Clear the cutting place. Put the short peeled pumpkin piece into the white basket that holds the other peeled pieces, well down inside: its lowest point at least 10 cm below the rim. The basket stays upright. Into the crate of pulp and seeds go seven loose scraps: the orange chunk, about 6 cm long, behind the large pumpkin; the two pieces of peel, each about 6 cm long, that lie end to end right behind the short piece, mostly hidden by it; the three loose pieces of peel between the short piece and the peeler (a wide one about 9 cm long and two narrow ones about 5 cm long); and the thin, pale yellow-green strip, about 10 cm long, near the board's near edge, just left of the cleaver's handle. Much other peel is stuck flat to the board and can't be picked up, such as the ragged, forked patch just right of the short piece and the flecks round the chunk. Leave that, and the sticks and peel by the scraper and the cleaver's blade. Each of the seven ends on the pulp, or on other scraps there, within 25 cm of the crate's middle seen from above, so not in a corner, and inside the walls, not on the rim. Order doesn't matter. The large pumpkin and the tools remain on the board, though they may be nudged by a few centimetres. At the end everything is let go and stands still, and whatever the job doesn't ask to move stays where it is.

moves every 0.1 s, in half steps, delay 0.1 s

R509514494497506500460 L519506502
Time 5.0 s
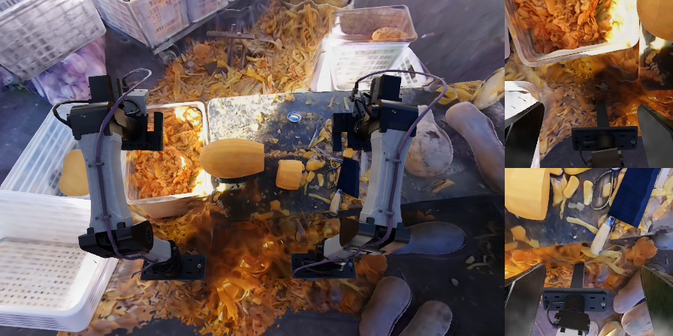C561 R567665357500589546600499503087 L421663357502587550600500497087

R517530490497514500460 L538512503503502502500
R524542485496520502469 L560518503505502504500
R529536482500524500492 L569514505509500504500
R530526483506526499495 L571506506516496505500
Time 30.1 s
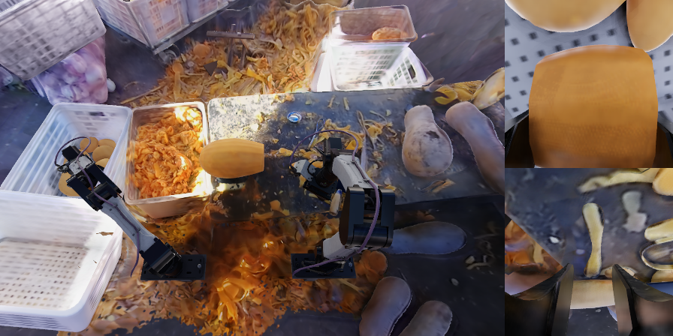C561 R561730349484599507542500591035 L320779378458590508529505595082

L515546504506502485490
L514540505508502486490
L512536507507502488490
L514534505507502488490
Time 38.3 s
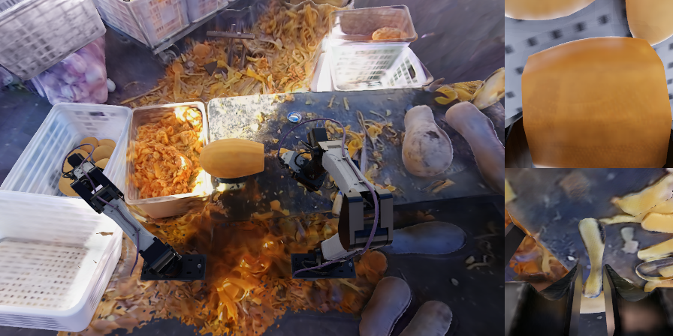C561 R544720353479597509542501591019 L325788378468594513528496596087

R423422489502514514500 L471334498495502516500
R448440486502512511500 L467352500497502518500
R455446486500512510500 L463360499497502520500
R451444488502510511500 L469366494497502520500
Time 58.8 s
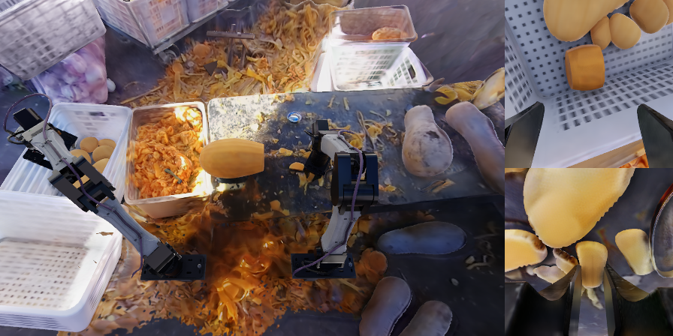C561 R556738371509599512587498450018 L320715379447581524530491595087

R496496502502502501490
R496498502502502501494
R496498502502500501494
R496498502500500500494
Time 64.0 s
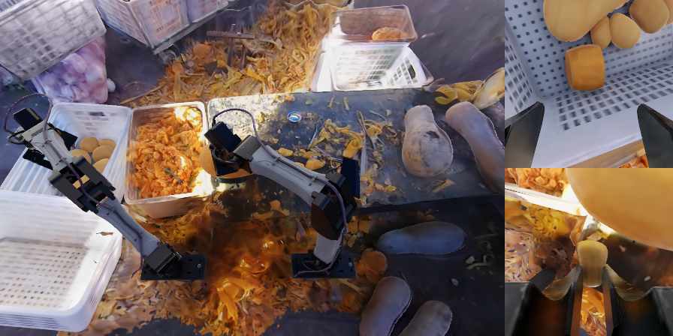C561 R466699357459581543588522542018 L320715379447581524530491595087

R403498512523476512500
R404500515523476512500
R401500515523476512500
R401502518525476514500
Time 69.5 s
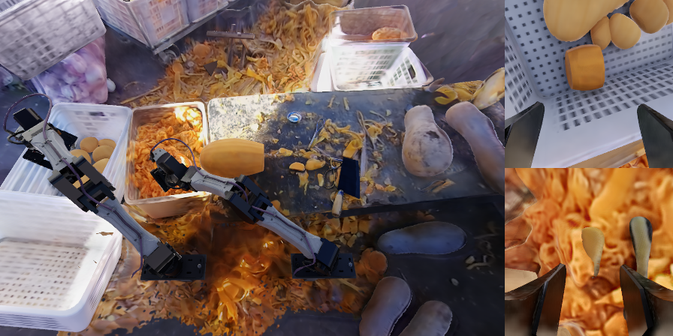C561 R405753374431561539560516579049 L320715379447581524530491595087

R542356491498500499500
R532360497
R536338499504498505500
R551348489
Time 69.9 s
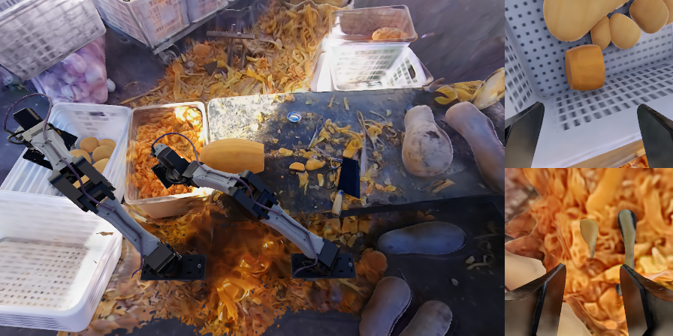C561 R409738375432561541561516578049 L320715379447581524530491595087

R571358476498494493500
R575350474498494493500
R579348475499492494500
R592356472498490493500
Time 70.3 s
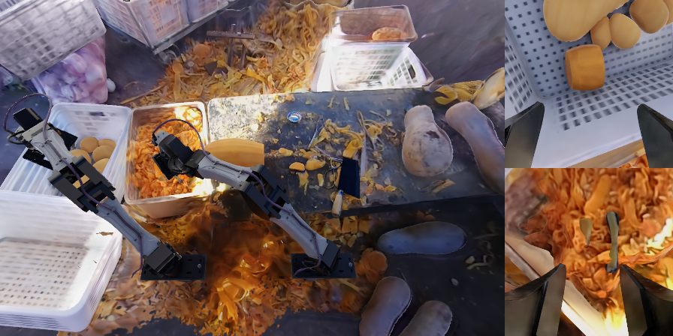C561 R418720374432561541561515578049 L320715379447581524530491595087

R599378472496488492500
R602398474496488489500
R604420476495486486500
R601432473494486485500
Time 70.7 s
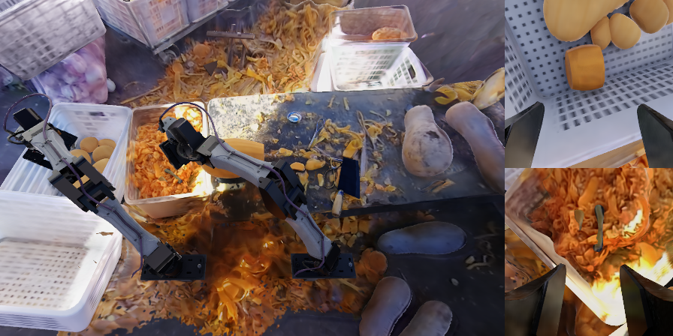C561 R430704375433562540559513579049 L320715379447581524530491595087

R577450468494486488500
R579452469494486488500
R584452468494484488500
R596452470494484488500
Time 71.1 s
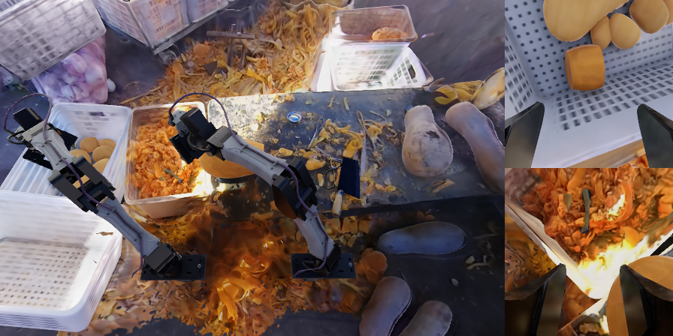C561 R440700375435566536557512581049 L320715379447581524530491595087

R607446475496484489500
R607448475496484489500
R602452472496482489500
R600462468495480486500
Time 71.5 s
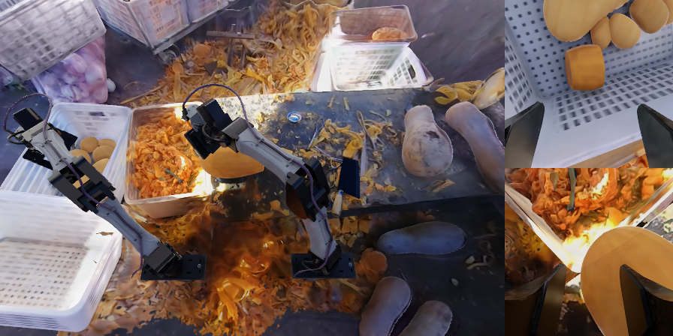C561 R455695378436569534555509583049 L320715379447581524530491595087

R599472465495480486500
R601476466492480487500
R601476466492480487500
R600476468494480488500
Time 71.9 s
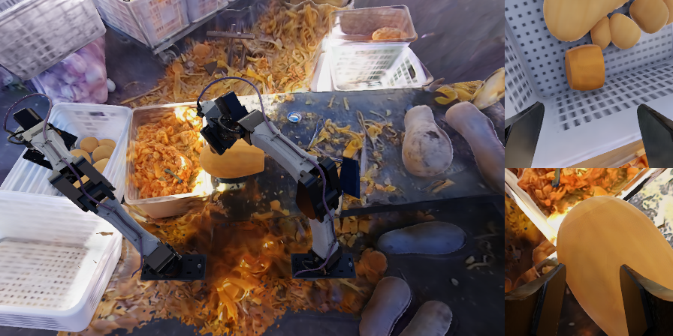C561 R468693380439573531551507586049 L320715379447581524530491595087

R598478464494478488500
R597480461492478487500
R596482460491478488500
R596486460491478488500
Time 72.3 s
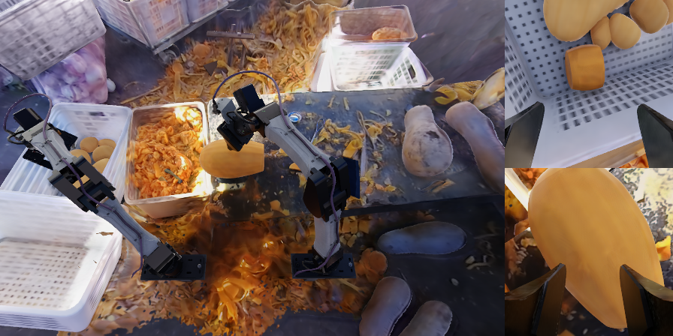C561 R482693382442577527547504588049 L320715379447581524530491595087

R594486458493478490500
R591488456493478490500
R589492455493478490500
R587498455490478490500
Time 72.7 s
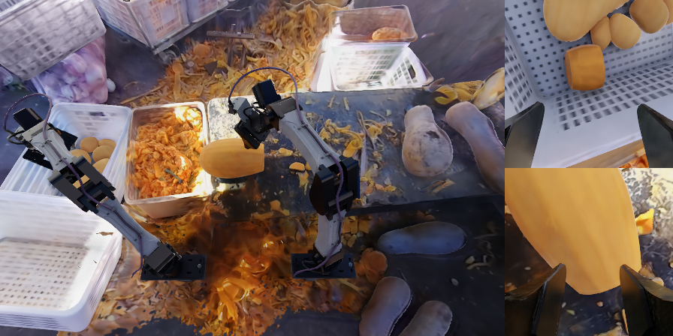C561 R496694384446580524543502590049 L320715379447581524530491595087

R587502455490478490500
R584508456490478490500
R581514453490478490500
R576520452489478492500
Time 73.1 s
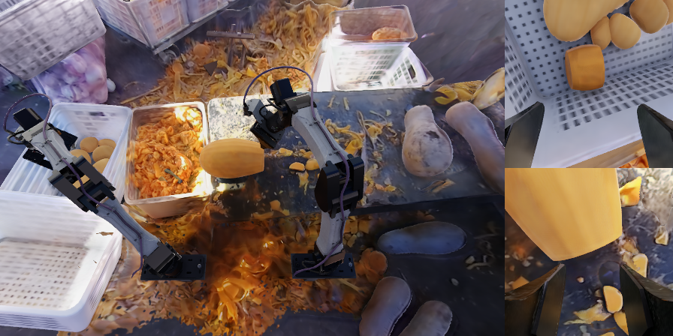C561 R510698386450584521538499593049 L320715379447581524530491595087

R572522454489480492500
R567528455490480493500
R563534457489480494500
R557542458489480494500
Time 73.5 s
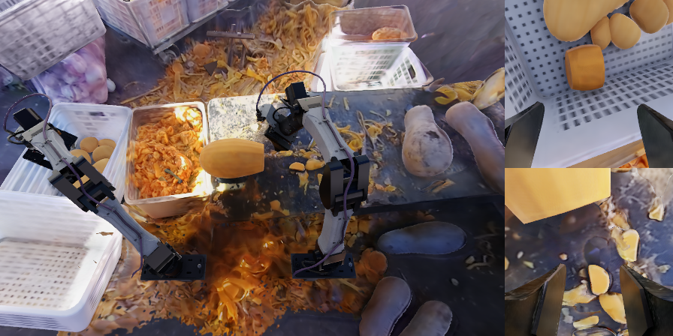C561 R522705386453587518532498595049 L320715379447581524530491595087

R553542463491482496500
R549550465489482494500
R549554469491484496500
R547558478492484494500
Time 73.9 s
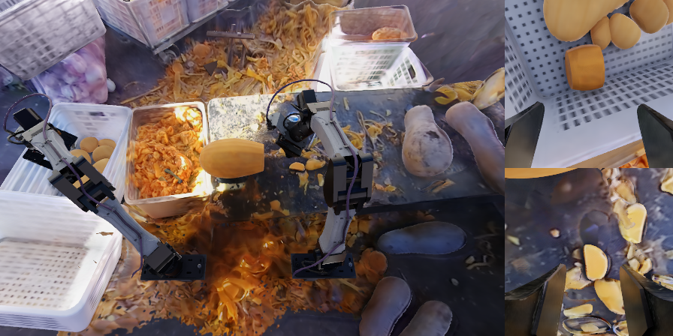C561 R531712385456589514527498596049 L320715379447581524530491595087

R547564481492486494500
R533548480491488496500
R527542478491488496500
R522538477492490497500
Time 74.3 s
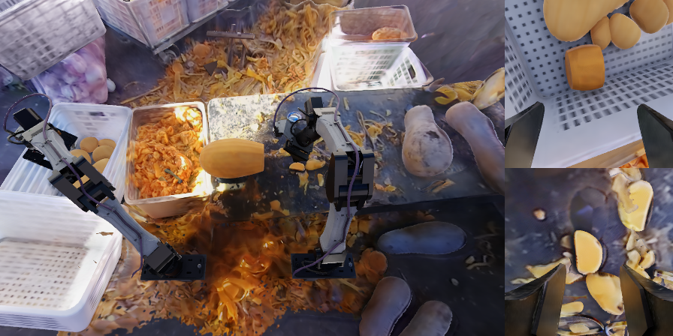C561 R538720386457590512523498597049 L320715379447581524530491595087

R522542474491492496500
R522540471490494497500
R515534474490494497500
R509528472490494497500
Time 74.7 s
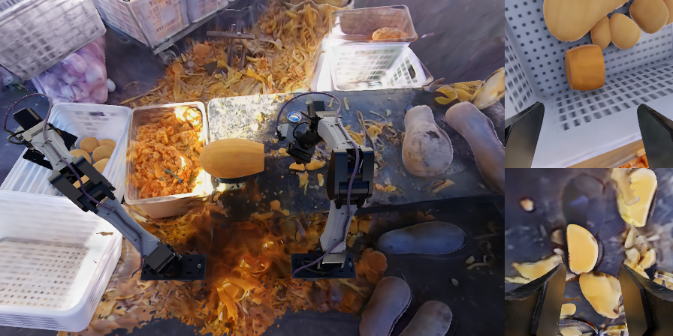C561 R541725386458590511521497598049 L320715379447581524530491595087

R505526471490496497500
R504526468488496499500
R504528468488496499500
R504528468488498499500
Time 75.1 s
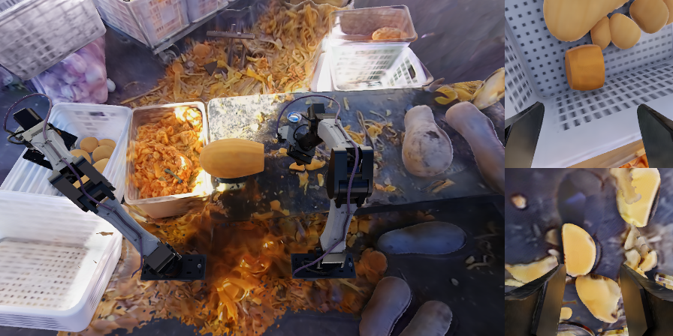C561 R541728387459590511519496598049 L320715379447581524530491595087

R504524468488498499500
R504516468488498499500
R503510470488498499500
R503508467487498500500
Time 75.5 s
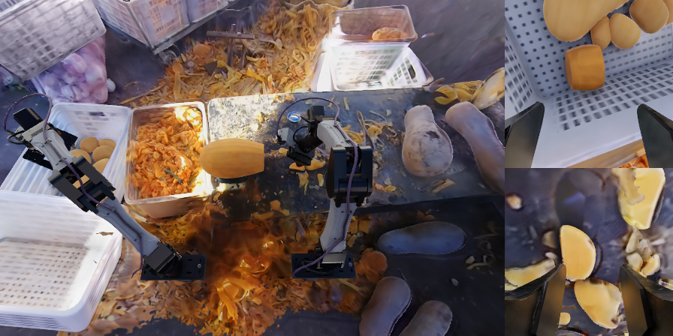C561 R541730387459590512519496598049 L320715379447581524530491595087

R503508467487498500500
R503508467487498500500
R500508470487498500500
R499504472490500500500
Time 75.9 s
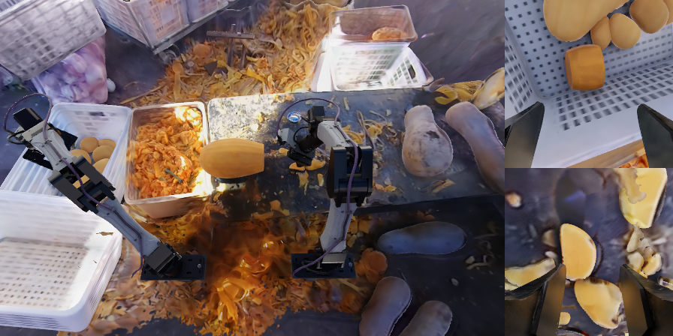C561 R542731386459591511519497598049 L320715379447581524530491595087

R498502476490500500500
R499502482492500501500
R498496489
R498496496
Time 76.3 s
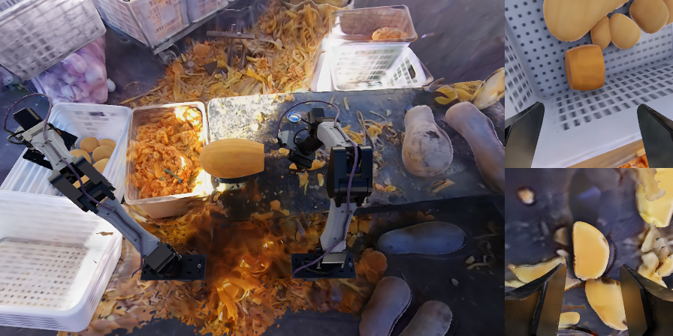C561 R542731383459591507519501598049 L320715379447581524530491595087

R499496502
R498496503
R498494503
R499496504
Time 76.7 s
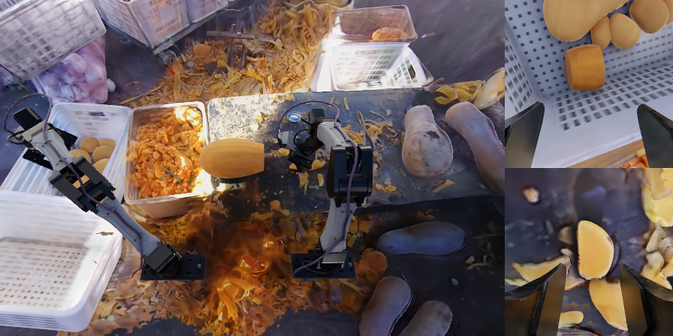C561 R542731382459591506519502598049 L320715379447581524530491595087

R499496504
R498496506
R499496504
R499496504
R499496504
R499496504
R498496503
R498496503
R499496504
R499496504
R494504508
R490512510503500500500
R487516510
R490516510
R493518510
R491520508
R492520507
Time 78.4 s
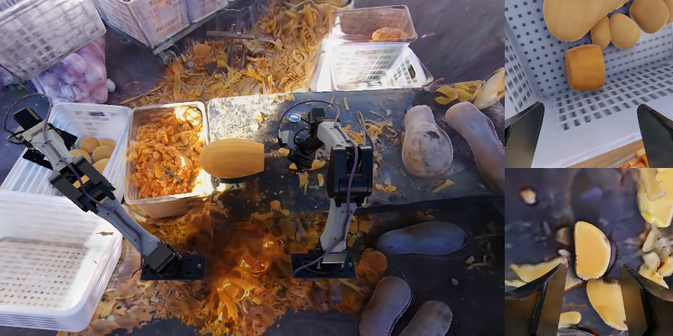C561 R542731383459591507519501598049 L320715379447581524530491595087

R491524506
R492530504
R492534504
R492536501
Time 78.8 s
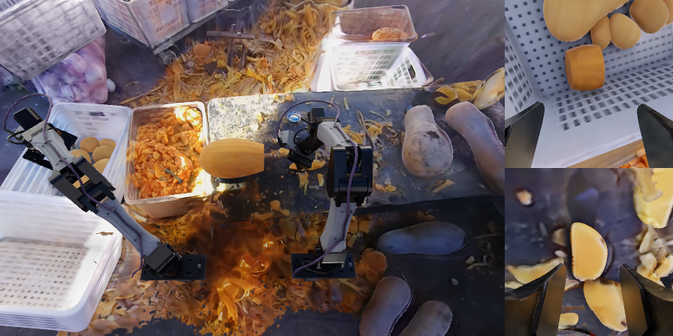C561 R542732384459591508519500598049 L320715379447581524530491595087

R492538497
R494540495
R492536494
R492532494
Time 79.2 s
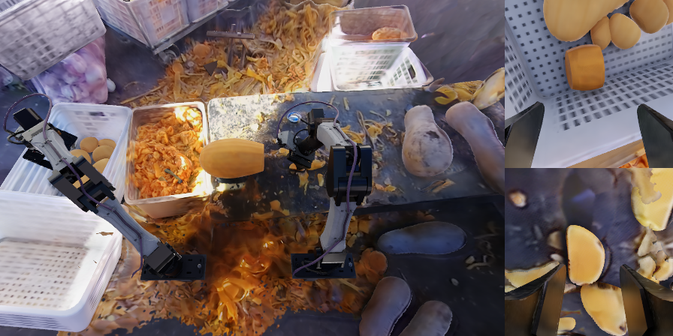C561 R542733385459591508519499598049 L320715379447581524530491595087

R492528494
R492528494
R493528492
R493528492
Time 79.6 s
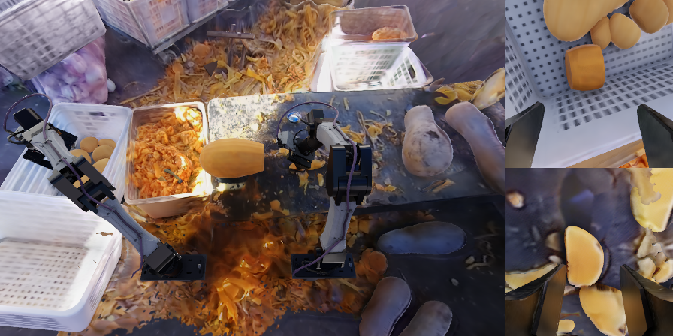C561 R542734385459591509519499598049 L320715379447581524530491595087

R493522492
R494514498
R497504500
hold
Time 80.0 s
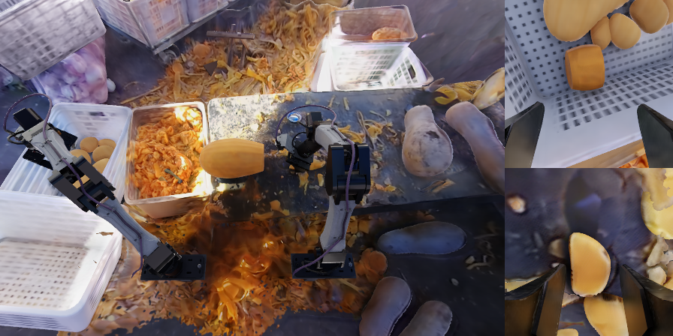C561 R541737384459591507519501598049 L320715379447581524530491595087

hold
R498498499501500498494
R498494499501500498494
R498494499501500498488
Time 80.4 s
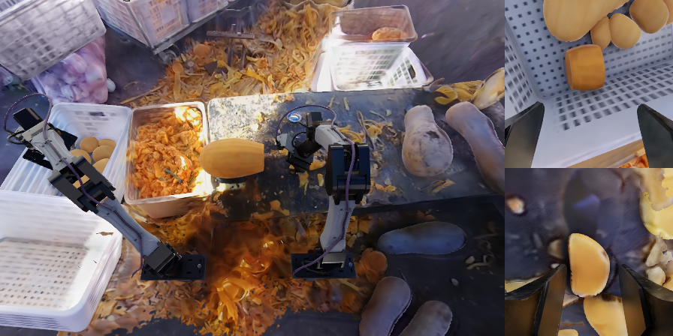C561 R541737384459591508519500598045 L320715379447581524530491595087

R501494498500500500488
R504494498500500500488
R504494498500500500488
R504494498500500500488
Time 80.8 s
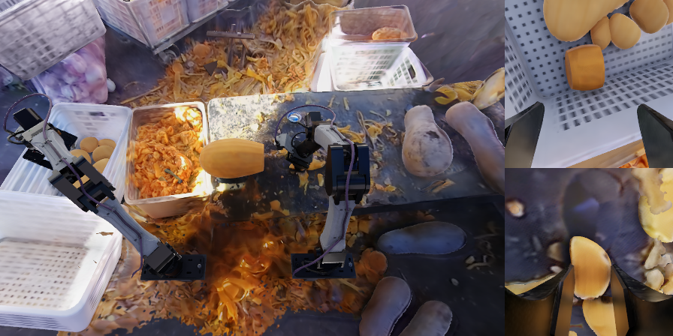C561 R540737384459591508519500598029 L320715379447581524530491595087

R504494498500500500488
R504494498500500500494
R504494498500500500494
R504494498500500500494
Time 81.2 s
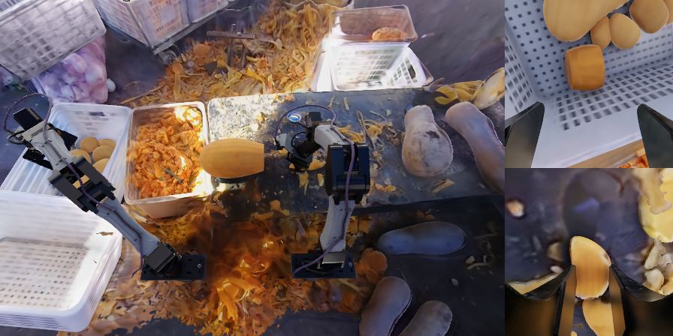C561 R540737384459591508519500598029 L320715379447581524530491595087

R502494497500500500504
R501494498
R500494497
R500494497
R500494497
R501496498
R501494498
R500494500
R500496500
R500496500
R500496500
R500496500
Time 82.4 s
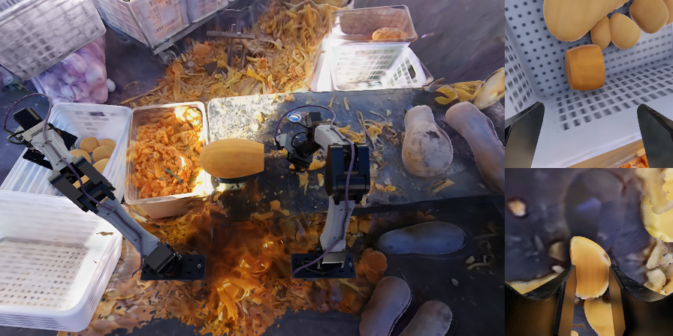C561 R540737384459591507519501598029 L320715379447581524530491595087

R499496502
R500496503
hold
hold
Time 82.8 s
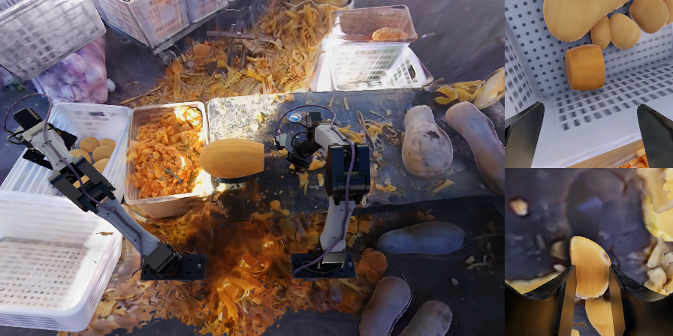C561 R540736384459591507519501598029 L320715379447581524530491595087

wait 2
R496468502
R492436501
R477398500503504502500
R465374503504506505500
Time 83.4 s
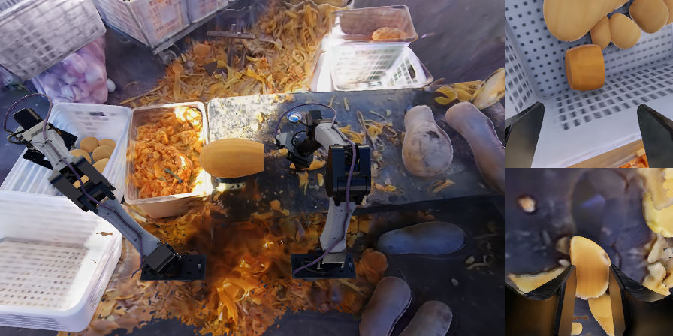C561 R540730384459591508519500598029 L320715379447581524530491595087

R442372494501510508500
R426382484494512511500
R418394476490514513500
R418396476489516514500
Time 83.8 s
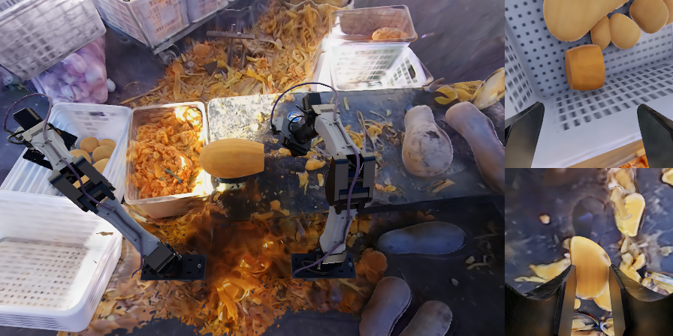C561 R531709385455588513521496598029 L320715379447581524530491595087

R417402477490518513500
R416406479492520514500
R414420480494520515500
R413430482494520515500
